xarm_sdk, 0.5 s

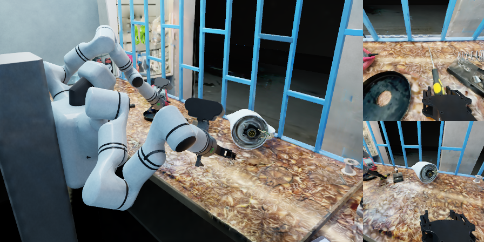R 243 -422 141, 77 29 -57, 36 -93 0, 62. L 485 78 17, 65 -1 -76, -2 -100 0, 47. Camera -335 -907 559, 60 70 -39, 76 -66 0
right.set_servo_cartesian([242.9, -422.2, 141.1, -179.9, -55.1, 20.8])
right.set_gripper_position(850)
left.set_servo_cartesian([485.0, 78.4, 17.3, -179.8, -40.2, -1.4])
left.set_gripper_position(638)

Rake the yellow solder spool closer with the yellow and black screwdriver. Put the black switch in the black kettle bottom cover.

right.set_servo_cartesian([285.0, -379.8, 135.8, -174.1, -48.2, 16.6])
left.set_servo_cartesian([471.9, 87.1, 65.4, -179.9, -40.1, -1.8])
left.set_gripper_position(647)
